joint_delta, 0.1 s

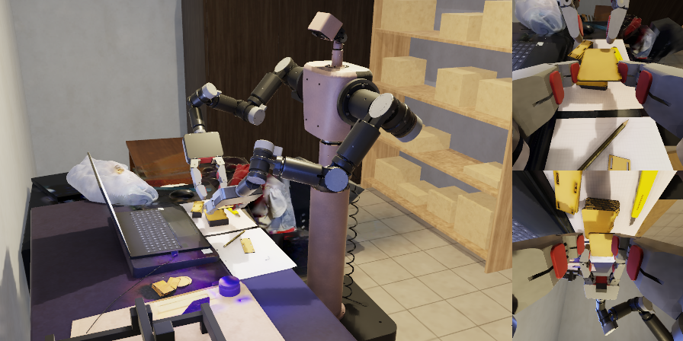R joints -44 103 -112 65 47 -87 -56, 481 -29 95, 2 71 -70, -100 3 1, 58. L joints -127 -89 117 -69 -66 76 63, 468 43 70, 3 -82 -57, -100 -2 -3, 66. Camera 956 1736 859, -32 -88 -34, -94 34 0

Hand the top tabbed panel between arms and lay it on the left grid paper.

R416473513669439474610496 L540568473384498530440499
